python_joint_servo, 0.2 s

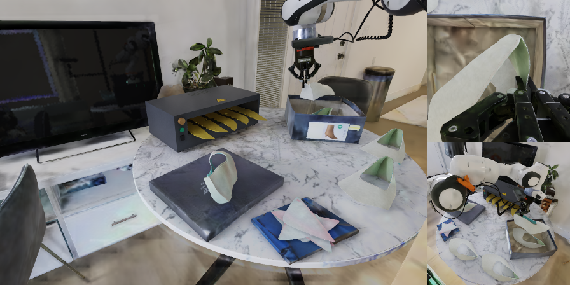R joints -17 59 -15 -47 11 92 21, 661 -298 214, -24 8 -97, 75 65 -13, 7. Camera 144 627 445, 69 -56 -45, -64 -77 -2
arm.servo_j([-0.296, 1.021, -0.253, -0.824, 0.190, 1.612, 0.369])
arm.gripper.move(0.007)

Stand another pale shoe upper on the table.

arm.servo_j([-0.278, 0.960, -0.253, -0.936, 0.174, 1.668, 0.316])
arm.gripper.move(0.000)
